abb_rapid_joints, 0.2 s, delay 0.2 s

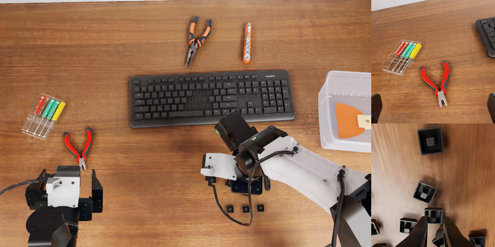R joints 32 95 49 -44 0 -51, 220 -112 26, 1 0 -100, 99 -13 1, 15. L joints -1 1 9 -32 -5 9, 214 263 134, 90 9 -43, 1 -98 -18, 94. Camera 27 35 897, 36 -2 -93, -3 -100 1
T_ROB_R: MoveAbsJ [32.3,94.6,48.7,-43.5,0.5,-51.1], vmax, fine, tool0;
T_ROB_R: g_MoveTo 15.3;
T_ROB_L: MoveAbsJ [-0.5,0.9,8.9,-31.8,-5.1,9.4], vmax, fine, tool0;
T_ROB_L: g_MoveTo 94.3;

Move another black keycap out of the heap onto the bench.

T_ROB_R: MoveAbsJ [32.3,96.0,48.7,-43.3,0.5,-51.1], vmax, fine, tool0;
T_ROB_R: g_MoveTo 15.5;
T_ROB_L: g_MoveTo 94.4;
